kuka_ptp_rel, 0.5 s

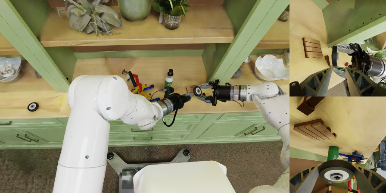R joints -45 -32 32 -53 -131 16 -69, 520 -256 84, 35 82 -45, -93 34 -9, 56. L joints -19 -99 70 -95 156 -22 -46, 478 -196 112, 48 -82 -32, -26 -48 84, 23. Camera 85 53 809, 50 -2 -87, -5 -100 0

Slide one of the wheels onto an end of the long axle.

R: GRIP(14.9)
L: PTP_REL {A1 1.26, A2 -0.55, A3 0.24, A4 1.43, A5 -0.12, A6 0.07, A7 -0.02}
L: GRIP(23.4)
